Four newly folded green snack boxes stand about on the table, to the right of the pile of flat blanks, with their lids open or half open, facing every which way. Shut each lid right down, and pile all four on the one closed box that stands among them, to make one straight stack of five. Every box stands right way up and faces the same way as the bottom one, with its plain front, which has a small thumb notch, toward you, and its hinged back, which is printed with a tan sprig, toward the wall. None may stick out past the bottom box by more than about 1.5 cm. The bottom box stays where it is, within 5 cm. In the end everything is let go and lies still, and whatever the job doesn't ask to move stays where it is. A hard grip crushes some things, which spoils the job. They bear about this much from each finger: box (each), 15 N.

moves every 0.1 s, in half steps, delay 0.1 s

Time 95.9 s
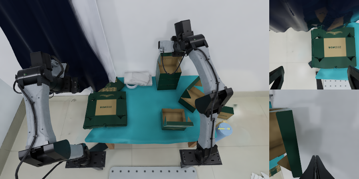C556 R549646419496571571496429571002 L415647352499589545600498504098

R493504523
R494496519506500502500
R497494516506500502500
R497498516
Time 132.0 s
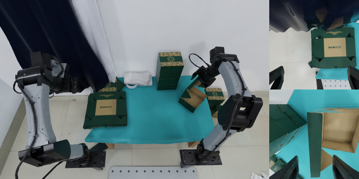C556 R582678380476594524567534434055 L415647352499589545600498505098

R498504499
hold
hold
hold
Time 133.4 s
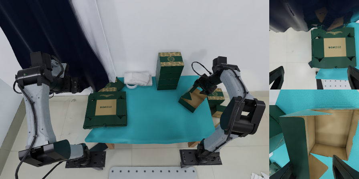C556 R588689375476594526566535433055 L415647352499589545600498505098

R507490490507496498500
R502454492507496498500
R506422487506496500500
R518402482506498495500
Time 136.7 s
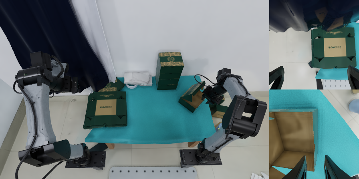C556 R600703362486598512570518431030 L415647352499589545600498505098

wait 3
R501528504503500503500
R500556506505498506500
R492576498493498502500
R488580492483498495500
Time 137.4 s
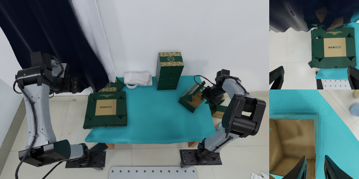C556 R601708364487598514570519431030 L415647352499589545600498505098

R490560497476500483500
R490544497470500473500
R498520499480502477475
R508500509492504483475
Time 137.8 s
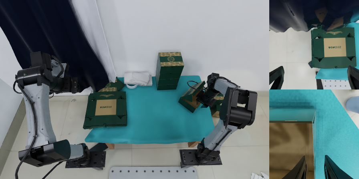C556 R598719363493600500572505431022 L415647352499589545600498505098

R511488512501504490492
R507490510502502494500
R502490509
R499490510
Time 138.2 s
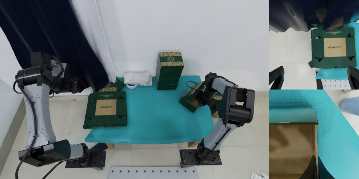C556 R600720363498600498572500430002 L415647352499589545600498505098

R499450510506504500500
R498412508510506501500
R499376510517514507500
R498350520524520511500
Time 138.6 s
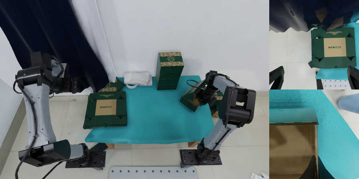C556 R599713362498600495570498429002 L415647352499589545600498505098

R495344524525524514500
R491352522524526517500
R488356521522528519500
R483356522522530519500
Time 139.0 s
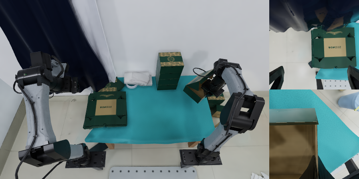C556 R599693364495600502564505423002 L415647352499589545600498505098

R474356524526530518500
R470360523526532518500
R475408514519524514500
R485454510513514512500
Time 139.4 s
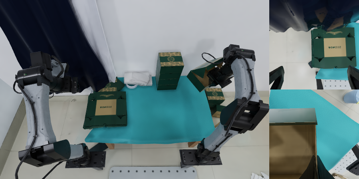C556 R596669367490599512552516416002 L415647352499589545600498505098

R487488502505506510500
R488492499504502507500
R490492499503502505500
R492492500503500505500
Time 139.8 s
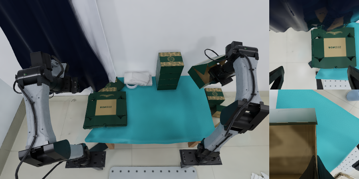C556 R595665368488598517546520413002 L415647352499589545600498505098

R492492500
R494492498
R496494499
R499494498
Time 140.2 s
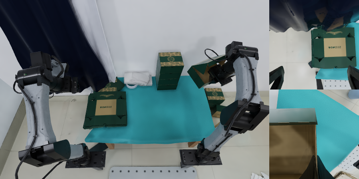C556 R595664368486598517545521413002 L415647352499589545600498505098

R501494498
R501494498
R501494498
R501496498
hold
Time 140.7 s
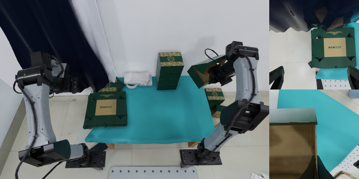C556 R594664368486597517545522413002 L415647352499589545600498505098

hold
hold
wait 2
R475458501511510499500
R450416500521520500500
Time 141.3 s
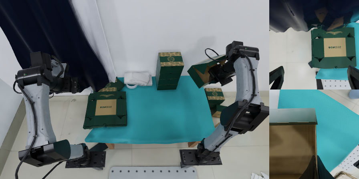C556 R594663368486597518545523414002 L415647352499589545600498505098

R438422521521526500500
R442454543512532501500
R452496557499534504500
R449516562493536504500
